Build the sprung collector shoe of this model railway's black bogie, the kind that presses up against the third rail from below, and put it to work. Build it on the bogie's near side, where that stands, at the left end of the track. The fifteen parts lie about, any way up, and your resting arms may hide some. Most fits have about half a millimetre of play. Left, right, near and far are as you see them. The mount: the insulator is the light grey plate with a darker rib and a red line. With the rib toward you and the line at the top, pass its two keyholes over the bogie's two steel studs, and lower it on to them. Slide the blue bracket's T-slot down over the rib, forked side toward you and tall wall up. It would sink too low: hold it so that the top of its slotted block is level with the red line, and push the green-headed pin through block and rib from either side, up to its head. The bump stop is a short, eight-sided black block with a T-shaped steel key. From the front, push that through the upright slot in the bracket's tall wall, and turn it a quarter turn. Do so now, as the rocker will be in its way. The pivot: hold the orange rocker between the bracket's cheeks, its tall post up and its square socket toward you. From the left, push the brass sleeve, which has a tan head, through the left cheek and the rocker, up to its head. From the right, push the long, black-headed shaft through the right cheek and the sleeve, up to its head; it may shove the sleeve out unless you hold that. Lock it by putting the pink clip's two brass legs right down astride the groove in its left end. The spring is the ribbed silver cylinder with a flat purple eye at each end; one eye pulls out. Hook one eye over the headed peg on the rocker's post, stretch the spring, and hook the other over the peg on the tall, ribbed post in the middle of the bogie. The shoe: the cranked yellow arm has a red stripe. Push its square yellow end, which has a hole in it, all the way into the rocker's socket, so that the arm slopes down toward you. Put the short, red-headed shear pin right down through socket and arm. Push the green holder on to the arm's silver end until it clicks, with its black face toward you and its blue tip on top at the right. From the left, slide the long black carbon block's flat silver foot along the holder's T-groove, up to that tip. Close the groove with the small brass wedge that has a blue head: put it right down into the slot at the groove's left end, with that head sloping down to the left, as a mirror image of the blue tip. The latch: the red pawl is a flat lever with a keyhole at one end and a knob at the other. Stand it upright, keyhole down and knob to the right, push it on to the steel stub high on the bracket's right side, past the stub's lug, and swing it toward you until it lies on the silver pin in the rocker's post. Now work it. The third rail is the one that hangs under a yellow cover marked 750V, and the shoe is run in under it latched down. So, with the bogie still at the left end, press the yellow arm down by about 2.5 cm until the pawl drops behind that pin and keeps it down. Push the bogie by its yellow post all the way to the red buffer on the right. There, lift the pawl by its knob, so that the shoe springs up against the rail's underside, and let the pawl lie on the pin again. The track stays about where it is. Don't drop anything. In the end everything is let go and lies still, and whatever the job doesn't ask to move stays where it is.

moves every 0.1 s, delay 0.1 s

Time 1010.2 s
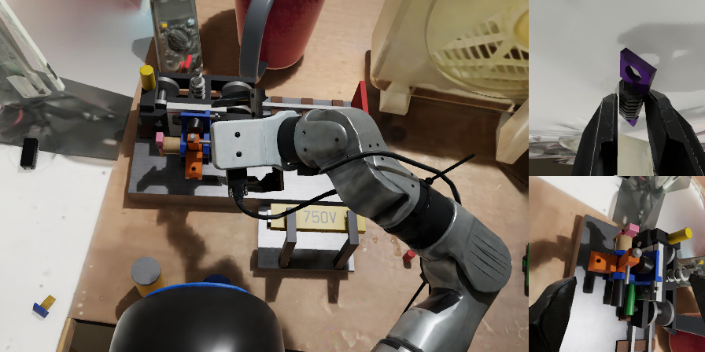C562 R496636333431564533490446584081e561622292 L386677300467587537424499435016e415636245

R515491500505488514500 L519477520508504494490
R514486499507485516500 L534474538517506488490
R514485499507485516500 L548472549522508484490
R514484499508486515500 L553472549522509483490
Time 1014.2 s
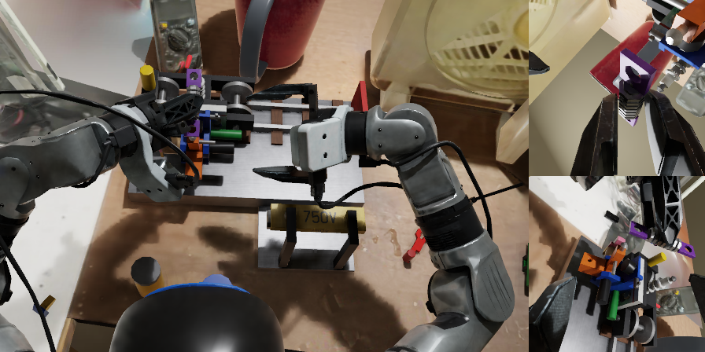C562 R506631334409538517487435575081e566632287 L489630345561541568429566524016e432636289

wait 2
L501503500
L500506500
L499508501
L499509501501500500490
L500507501
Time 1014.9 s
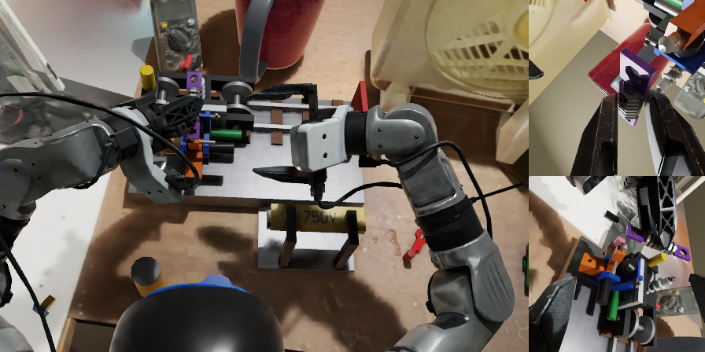C562 R505631334409538517487435575081e566632287 L489632345561541568429566524016e431637289

L500505502
L500504502
L500505502
L499504502
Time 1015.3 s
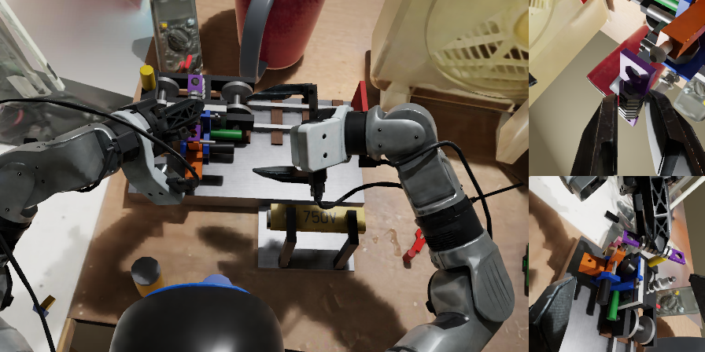C562 R505631334409538517487435575081e566632287 L489634346561541568429566525016e431638288

L500502501
hold
hold
hold
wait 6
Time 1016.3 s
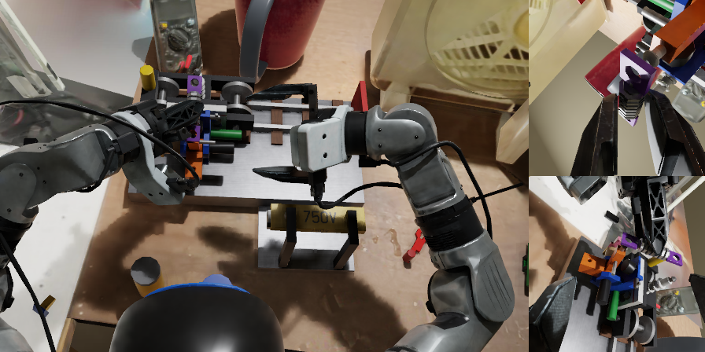C562 R505631334409538517487435575081e566632287 L489635346561541568429566524016e431638288

hold
L500502501
L500504501
L500505502500501500490
L500505502
L500506503
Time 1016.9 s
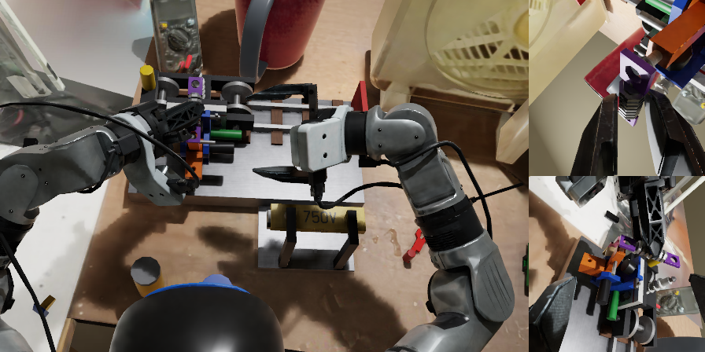C562 R505631334409538517487435575081e566632287 L489636346562540568429566525016e431639288

L500507503
L500505502
L499503501
L499501500
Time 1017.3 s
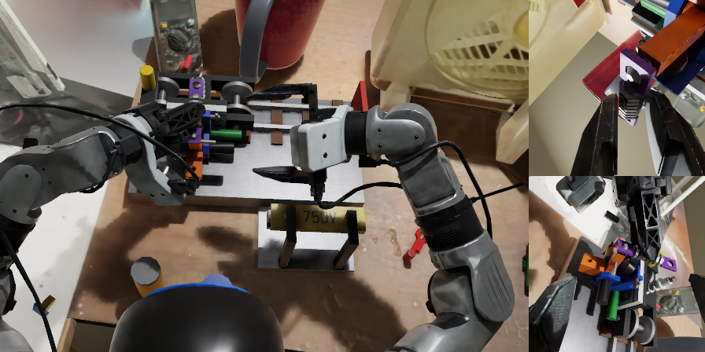C562 R505631334409538517487435575081e566632287 L489637347562540567429566525016e432640288

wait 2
L499502501
L499503501
L499503501
hold
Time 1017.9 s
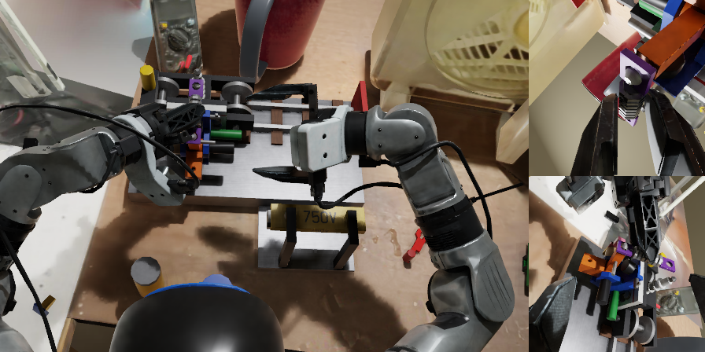C562 R505631334409538517487435575081e566632287 L489638347562540567429566525016e432640288

hold
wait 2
L500501503498500501490
L500500505495500501490
L500500506493500500490
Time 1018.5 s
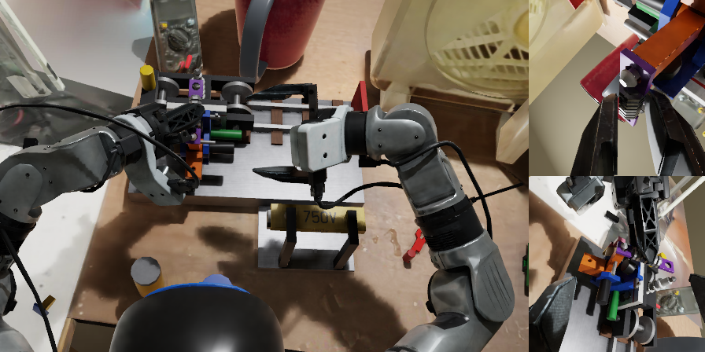C562 R505631334409538517487435575081e566632287 L489638348561542567429566524016e432640289

L500500506492501499490
L500501506492501500490
L499500506492500500490
L500501506493500500490
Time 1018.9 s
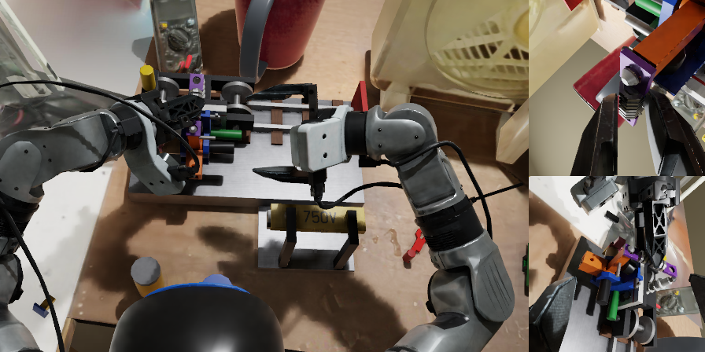C562 R505631334409538517487435575081e566632287 L489638350562547563429568519016e434636291

L500501506494500499490
L500500506495500500490
L500499506496500500490
L501498506
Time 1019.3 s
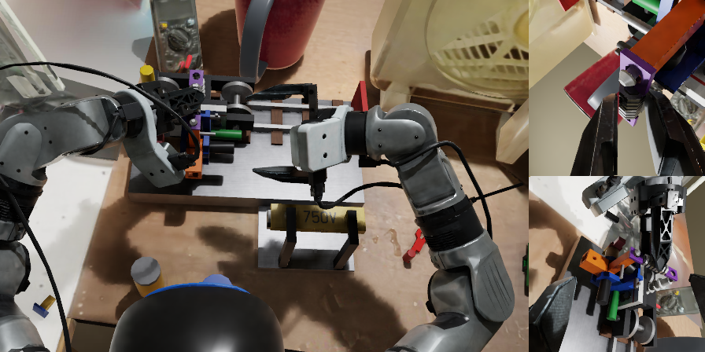C562 R505631334409538517487435575081e566632287 L489639353561552560429569514016e437634293

L500498506500500499490
L499497507
L499496508
L499497506
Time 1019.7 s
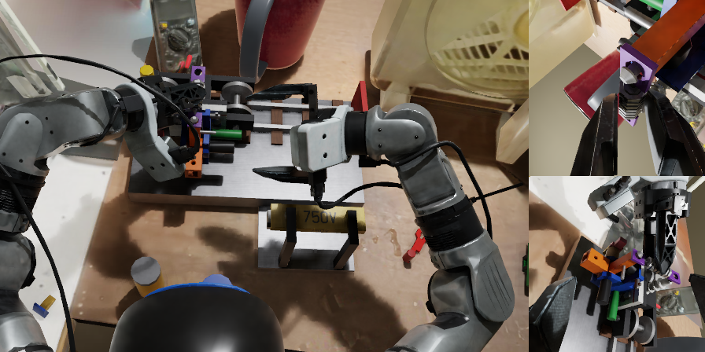C562 R505631334409538517487435575081e566632287 L490639354562552559429569514016e438633294

L499498504
L499498502
L499498502
L499498502
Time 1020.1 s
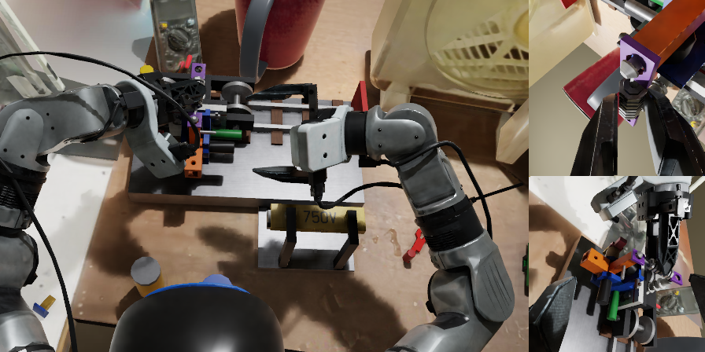C562 R505631334409538517487435575081e566632287 L490639355562552559429569514016e439632295

L499497502
L499497502
L499497502
L499498502
L499498502
L499498502
L499498502
L499498502
L499497502
L499497502
L499497502
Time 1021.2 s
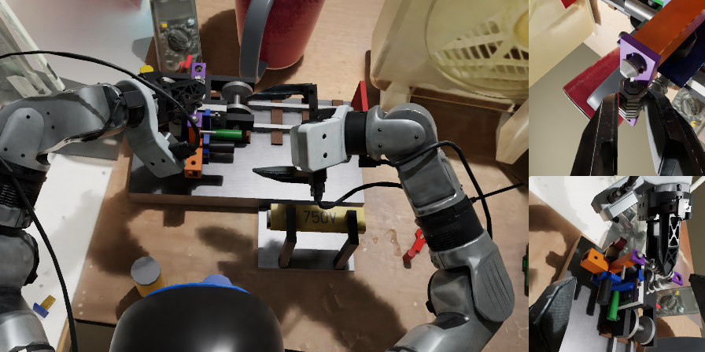C562 R505631334409538517487435575081e566632287 L490639355562552559429569514016e439632295

L499497502
L499497502
L499497501
L499498501
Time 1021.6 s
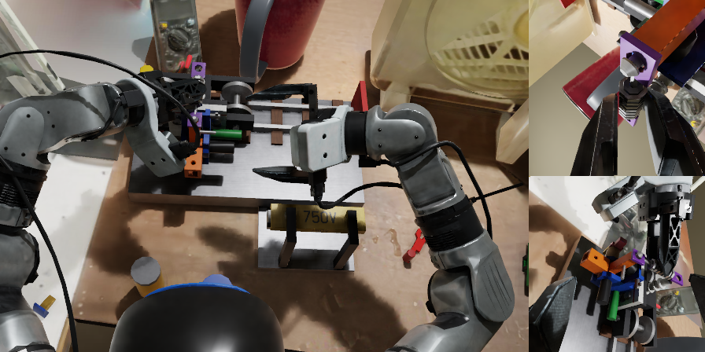C562 R505631334409538517487435575081e566632287 L490639356562552559429569514016e439632295

L499497501
L498497501
L498498501
L499497501
L499497502
L498498502
L498498502
L499497501
L498498501
L498498501
L499498501
L499498501
L498498501
L498498501
L497497502502499500490
L496497502
L497497502
L497497502
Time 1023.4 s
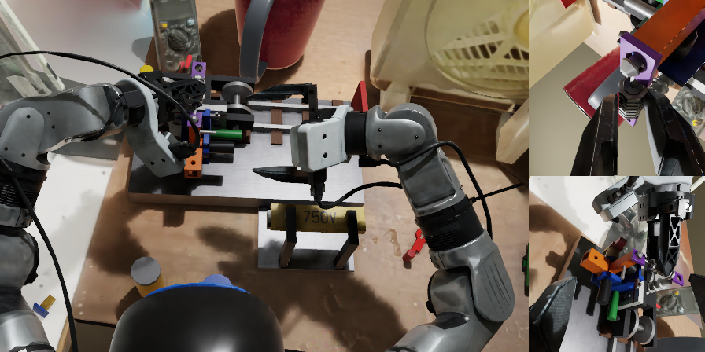C562 R505631334409538517487435575081e566632287 L490638355562552559429569515016e439632295

L497497502
L497497502
L497497502
L497497502
L497497502
L497497502
L497497502
L497497502
L497497502
L498498502
L498498502
L498498501
L499498501
L498498501
L499498501
L499498501
L499498501
L499498501
L499498501
L499498501
L499498501
L499500501496499500490
L499502500492499500490
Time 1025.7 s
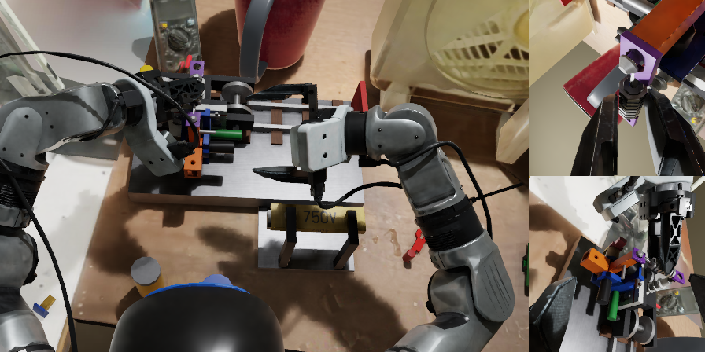C562 R505631334409538517487435575081e566632287 L489638356562552560429568515016e439631295

L500505499488500499490
L501508498486501499490
L501506498490501499490
L501505498495501500490
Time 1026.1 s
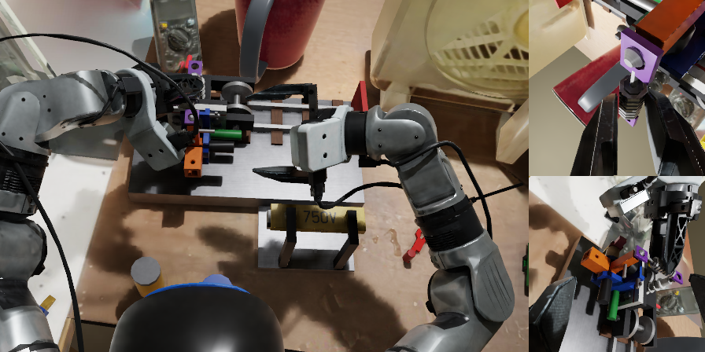C562 R505631334409538517487435575081e566632287 L488638356561558554429570506016e442628296

L501504498
L501504498
L501504498
L501504498
L502504498
L502504498
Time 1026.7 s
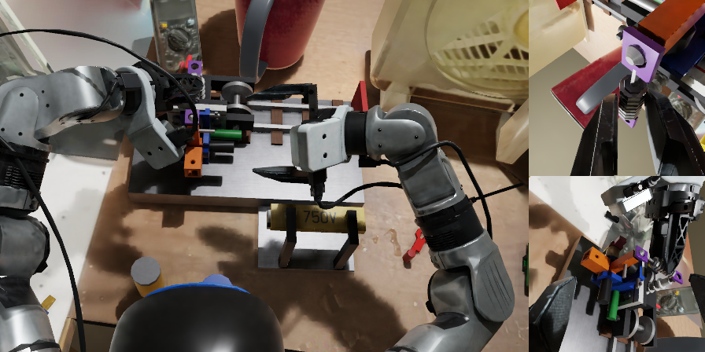C562 R505631334409538517487435575081e566632287 L488638356561559553429570504016e443627296

L501504498
L501504498
L501504499
L501504499
L501504499
L501504498
L502502498503501500490
L503501498506502500490
L504500498508502500490
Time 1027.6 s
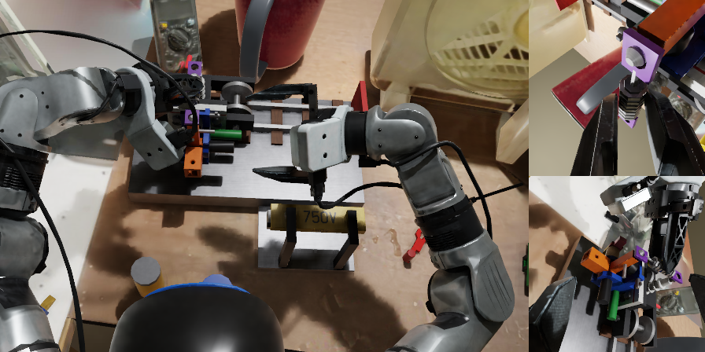C562 R505631334409538517487435575081e566632287 L488639356562558553429570506016e442628296

L505498499508502500490
L504499499501501499490
L503501499494501499490
L501503500489501499490
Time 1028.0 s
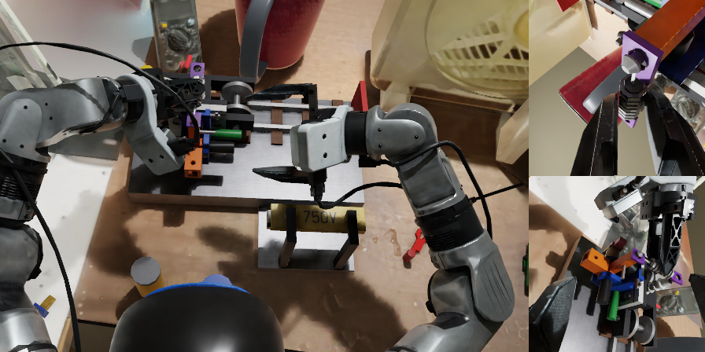C562 R505631334409538517487435575081e566632287 L489639356562556555428569510016e441629296

L501504499487501499490
L500504499491501499490
L500504499496500499490
L501503499
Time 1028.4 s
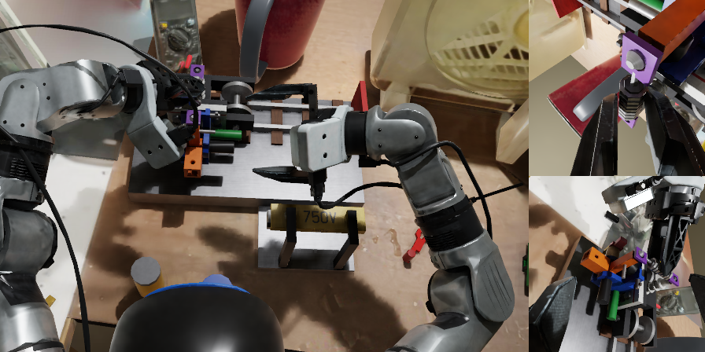C562 R505631334409538517487435575081e566632287 L489640356562562548429570502016e445626297

hold
hold
hold
hold
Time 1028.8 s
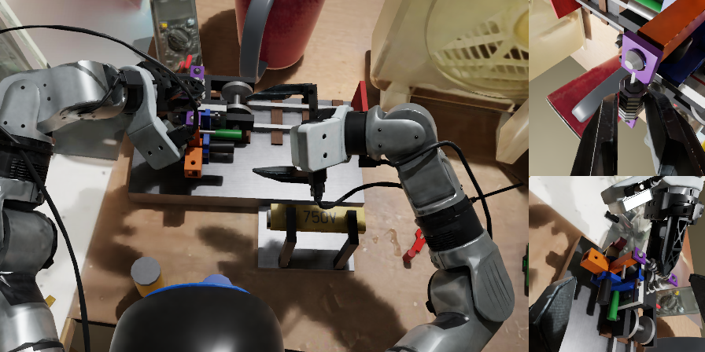C562 R505631334409538517487435575081e566632287 L489640356562562548429570502016e445626297

L501501500498501499490
L501502500496501499490
L500502500497500499490
hold
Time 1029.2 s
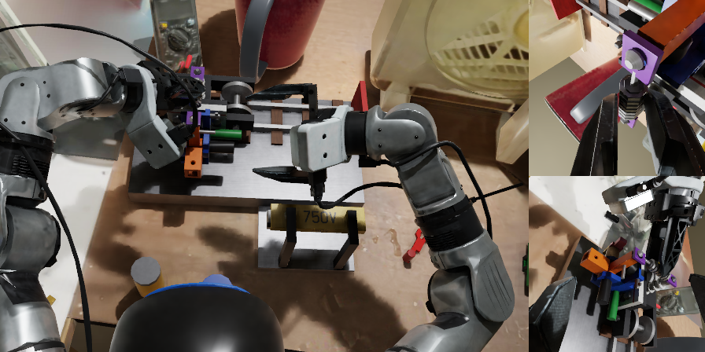C562 R505631334409538517487435575081e566632287 L489640356563562547430571500016e446625298

hold
hold
hold
L501499500
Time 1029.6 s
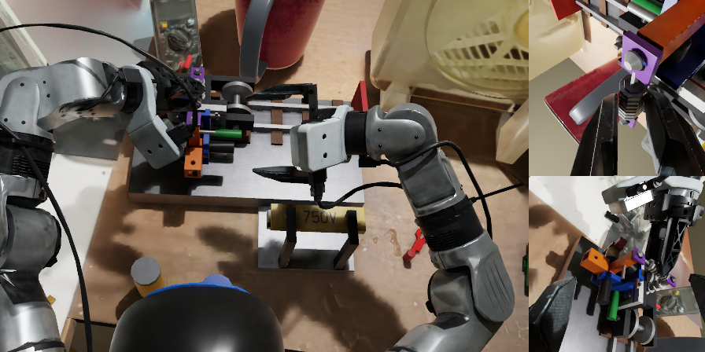C562 R505631334409538517487435575081e566632287 L489640356563563546430571499016e446625298

hold
L501499500500500500514
L501499500500500500511
L501499500500500500508
L502499498
L502499498
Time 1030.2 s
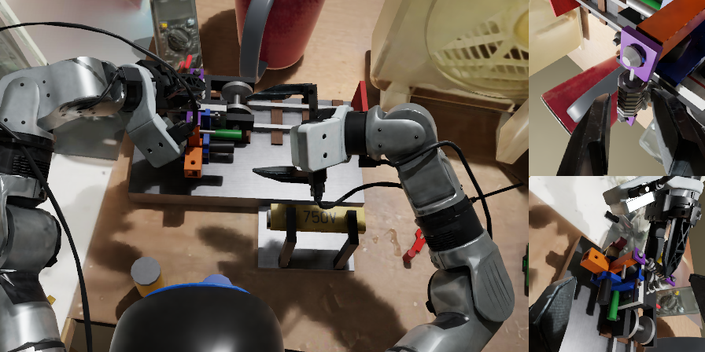C562 R505631334409538517487435575081e566632287 L489640356562563547430571498025e446625298

L503499498
L503499498
L503499498
L503499498
L503499498
L502499498
L502499498
L503499498
L503499498
L502499498
L502499498
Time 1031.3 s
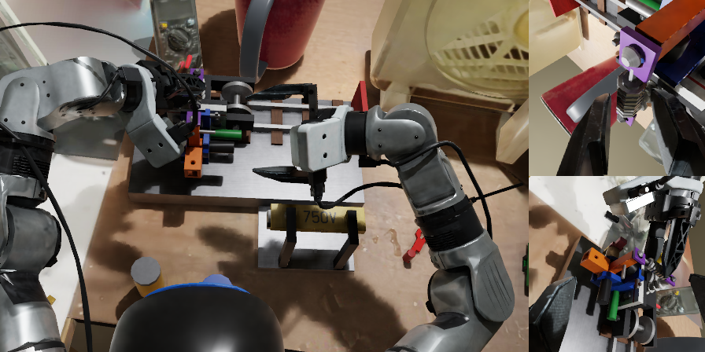C562 R505631334409538517487435575081e566632287 L489640356562563547430571498025e446625298

L502499498
L502499498
L502499499
L502498499
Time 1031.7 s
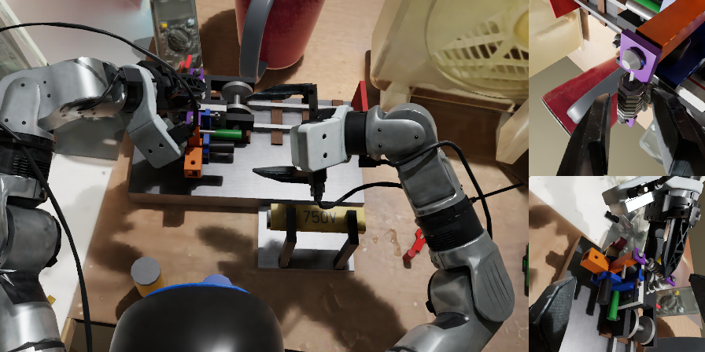C562 R505631334409538517487435575081e566632287 L489641356562563547429571498025e446625298

L501499499
L502498498
L502498498
L498494495
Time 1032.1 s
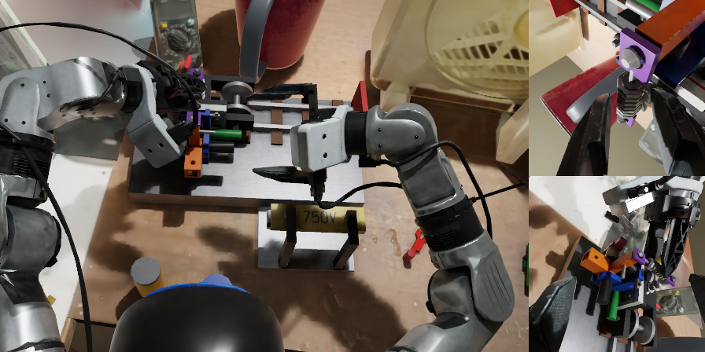C562 R505631334409538517487435575081e566632287 L489641356562563547429571498025e446625298

L493490492
L487483487501502499512
L483478483501502499512
L478489486501495495507
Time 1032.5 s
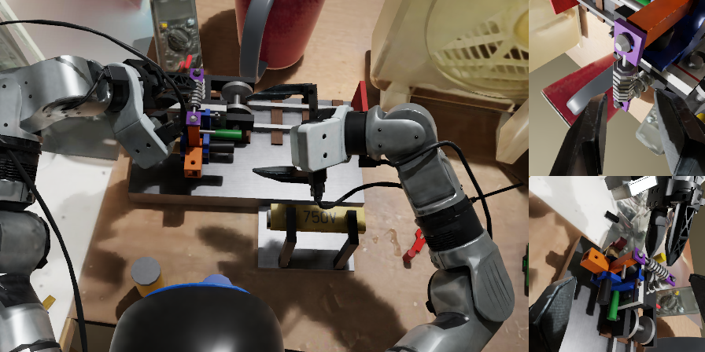C562 R505631334409538517487435575081e566632287 L484637354561563548429571497033e442626296

L474501492502488492500
L473507491503482490500
L475500487506481489500
L476500477504479487500
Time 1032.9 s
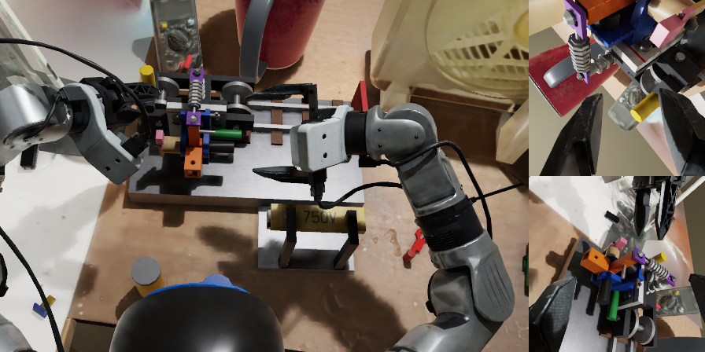C562 R505631334409538517487435575081e566632287 L472641350556560558436575484037e430633287

L477500470501479486500
L478502463496479485500
L478504461492480484500
L477505463490481486500
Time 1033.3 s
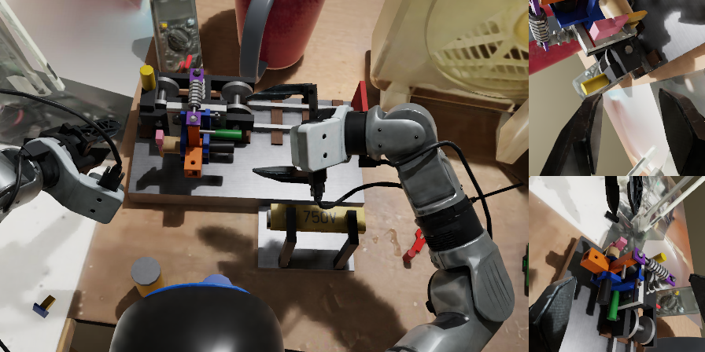C562 R505631334409538517487435575081e566632287 L461647339546557568455581463037e419639270

L476503467490483489500
L473500468490484495500e495499465
L469500468490484498500e498507470
L461500464489483505500
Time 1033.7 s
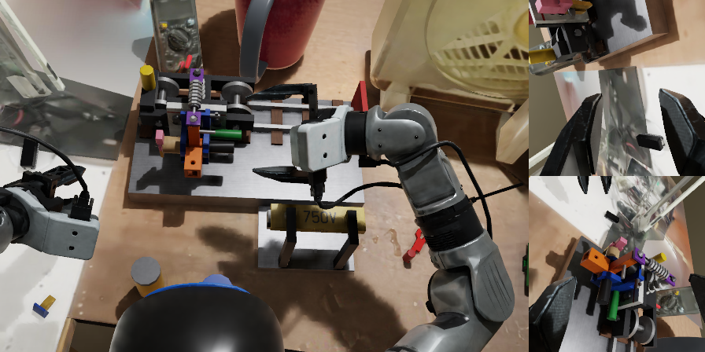C562 R505631334409538517487435575081e566632287 L451653325537565566475575439037e415638254

L454503460486482511500
L453504457484483516500
L453506457483484519500
L458509457481487520500e501487478
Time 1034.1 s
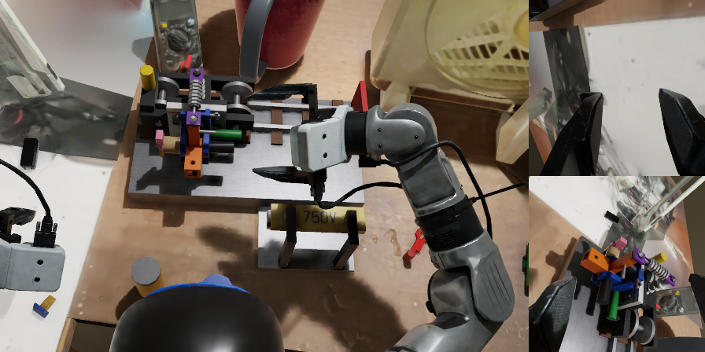C562 R505631334409538517487435575081e566632287 L437657310517582555481558421037e415640245

L461511456479490521500e501474475
L468510460479493519500
L474505466482496516500
L479503471484498514500
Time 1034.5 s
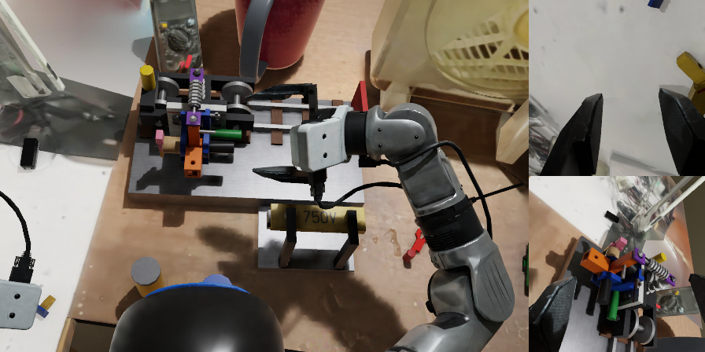C562 R505631334409538517487435575081e566632287 L425662294492595530482528406037e416632237

L481502472484498512500
L484500477486499511500
L486499480487500510500
L491498490494501506500
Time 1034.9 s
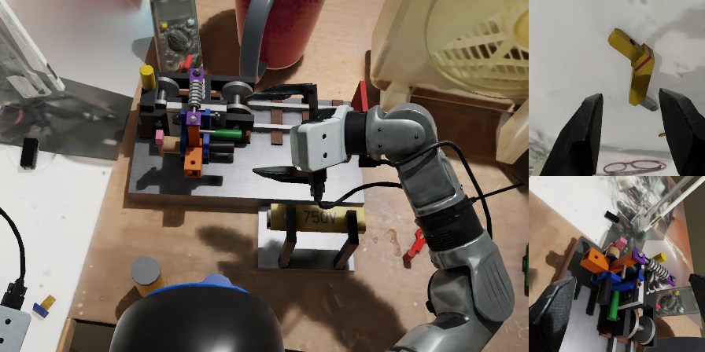C562 R505631334409538517487435575081e566632287 L419665283478597507482503402037e417623234

L494497497498501503500
L496497501
L495499499
L495500499
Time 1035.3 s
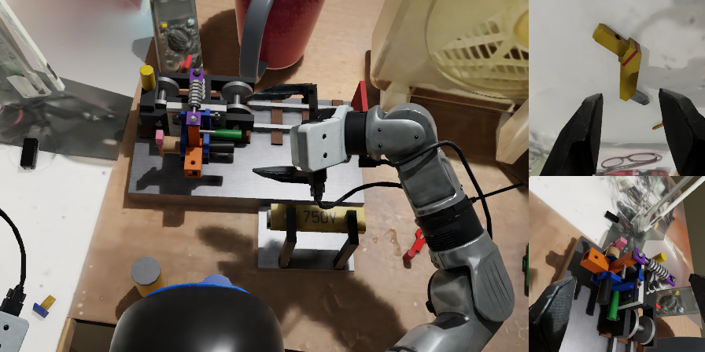C562 R505631334409538517487435575081e566632287 L419664282476597505480500402037e418620234

L495500498
L495500498
L495500499
L496500499
L495500498
L495500498
L495500499
L496500499
L493507498
L492513499500499502500
L490519498499498503500
L489520498499498503500
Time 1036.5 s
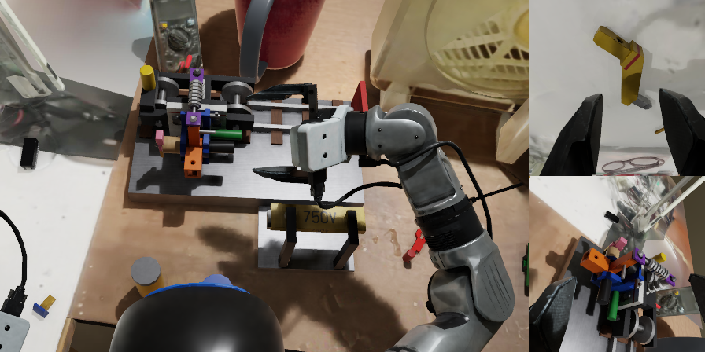C562 R505631334409538517487435575081e566632287 L418667282476597505480500402037e418620234

L489519498499499503500e502490502
L490518498e502489503
L490513500
L490509504503499502500
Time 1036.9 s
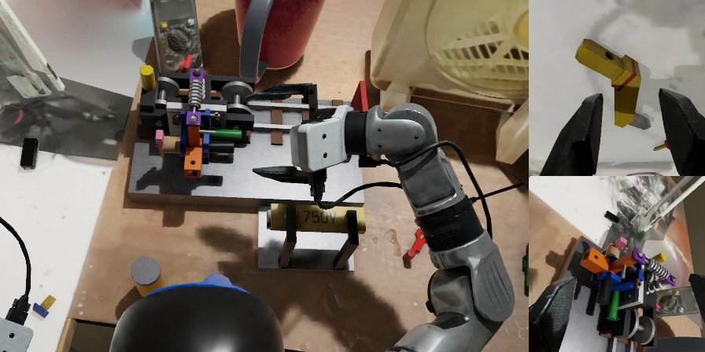C562 R505631334409538517487435575081e566632287 L417674282475597503480498402037e418617235

L491508499
L492507497
L492505497
L493504497
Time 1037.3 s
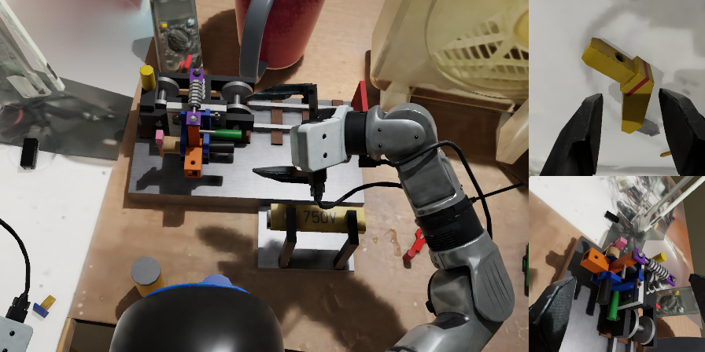C562 R505631334409538517487435575081e566632287 L416676283476597505480500402037e418617236

L493502497499499502463
L494501497499499502463
L494501497499499502477
L494501497498499502483
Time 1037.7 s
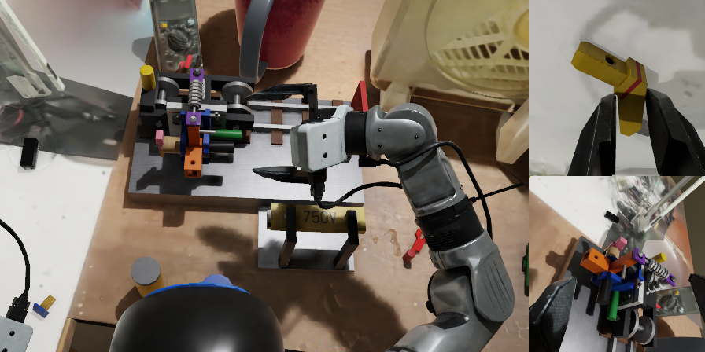C562 R505631334409538517487435575081e566632287 L416676283476597505480500402018e418617236

L494501497498500502483
L494501496499500502483
L494501496
L494501496
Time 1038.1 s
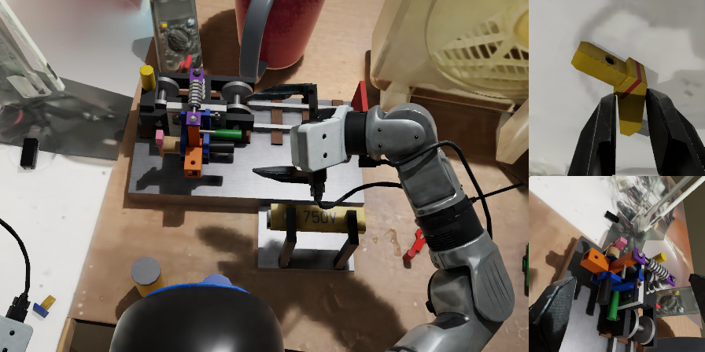C562 R505631334409538517487435575081e566632287 L416676283475597505480500402018e418617236

L495501497
L495501497
L495501497
L495501497
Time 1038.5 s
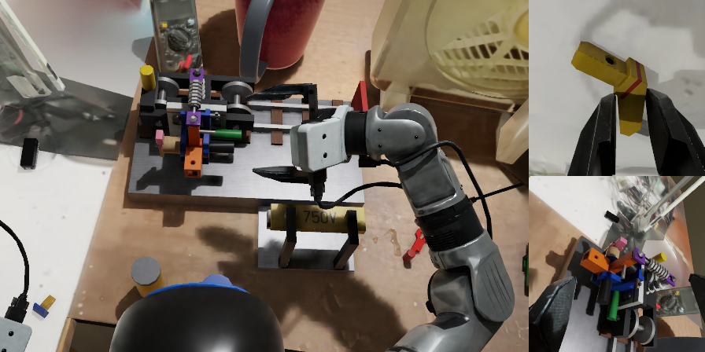C562 R505631334409538517487435575081e566632287 L416676283475597506480501402018e418617236

L496501497
L496501497
L496501497
L496501497
L496501497
L496501497
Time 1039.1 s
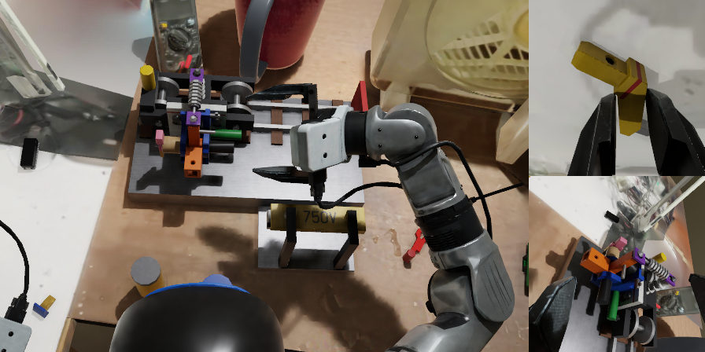C562 R505631334409538517487435575081e566632287 L415676283475597506480501402018e418617236

L496501497
L496501497
L497501497
L497501497
L497493497
L497485497
L504482506505492494490
L511484515513485488490
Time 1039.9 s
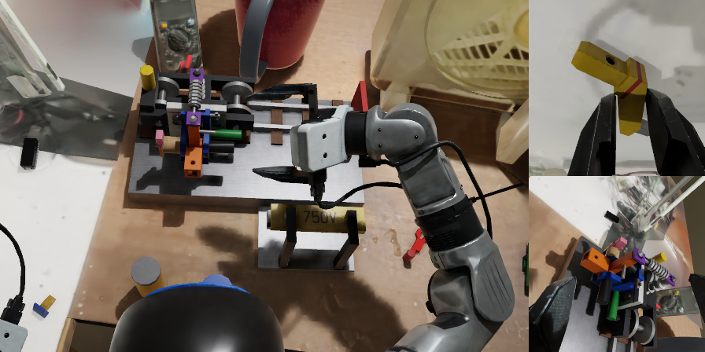C562 R505631334409538517487435575081e566632287 L415674282474597505481500402018e418617235

L514486518516479483490
L515487518517478481490
L516487517516479480490
L516487516515479480490
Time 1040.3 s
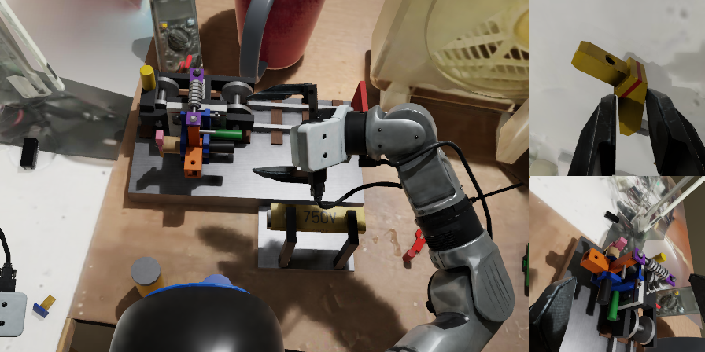C562 R505631334409538517487435575081e566632287 L420669288491598519505519402018e418619233

L515486515514479479490
L515486514514480478490
L514487513513480476490
L515488512512481475490
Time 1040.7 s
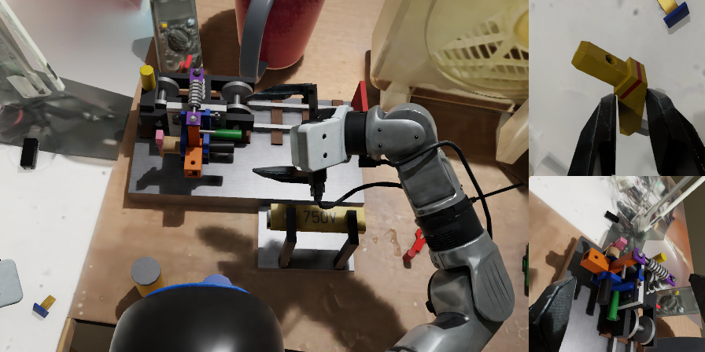C562 R505631334409538517487435575081e566632287 L425664293509593536536531412018e418622230

L515490511510483474490
L515490511510484473490
L515489512510486472490
L515489512510487471490
